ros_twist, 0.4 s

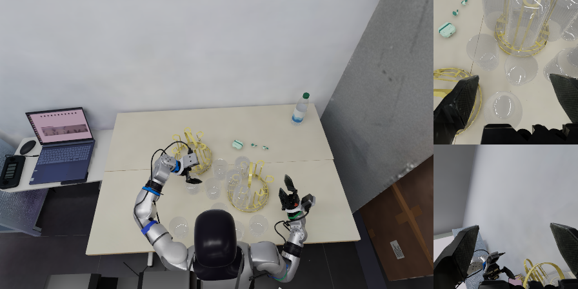R 238 -254 280, 58 33 74, 79 -45 -42, 81. L 353 69 192, 7 -72 -69, -99 -10 0, 81. Camera -129 -6 1128, 55 -1 -83, -6 -100 -3

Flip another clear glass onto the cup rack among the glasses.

right_twist: {linear: {x: 0.000, y: 0.000, z: 0.000}, angular: {x: 0.00, y: 0.00, z: 0.00}}
right_gripper: {position: 0.082}
left_twist: {linear: {x: -0.008, y: 0.104, z: -0.053}, angular: {x: -0.15, y: -0.01, z: 0.27}}
left_gripper: {position: 0.082}
